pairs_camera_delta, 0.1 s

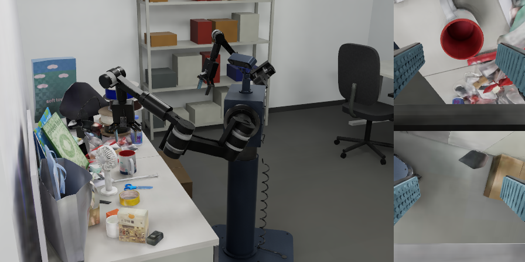R 34 -240 2721, -29 88 37, -49 -47 74, 84. L -325 43 2045, -1 82 58, -100 1 -3, 78. Base. Head 50 38. Camera 911, 0 -94 -34

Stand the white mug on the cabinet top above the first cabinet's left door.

R: position x=+0 y=+0 z=+0 rotation rx=+0.1 ry=+0.0 rz=+0.0 | L: position x=-12 y=+4 z=+2 rotation rx=-4.3 ry=-5.5 rz=-2.6 grip=-44 | base forward=+0 left=+0 turn_left=+0.2 | head pan=-0.1 tilt=+0.0
